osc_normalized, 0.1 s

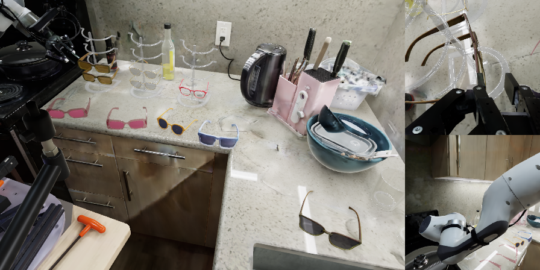R 683 234 139, 24 -66 -71, -95 1 -32, 30. Camera -165 -603 613, 75 22 -63, 32 -95 5

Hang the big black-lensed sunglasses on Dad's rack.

[-0.033, -0.053, 0.002, 0.001, 0.007, -0.007, 0.32]
